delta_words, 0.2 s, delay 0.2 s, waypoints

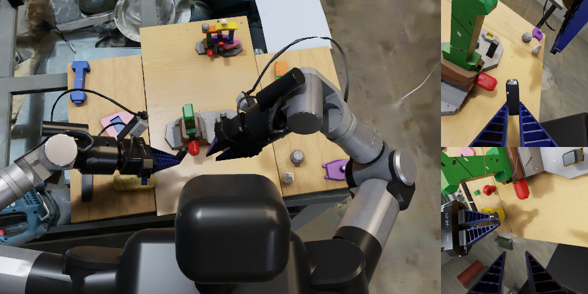R -5 907 298, -62 78 -7, 78 60 -17, 27. L -101 961 304, 88 45 13, 37 -49 -79, 15. Camera 1063, 1 94 33, 100 -1 0

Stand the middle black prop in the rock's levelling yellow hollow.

R left 12 down 4 near 8 tipaway 3 ccw 4 open 1 L right 42 up 6 near 29 tipaway 4 cw 4 tipright 6 close 14
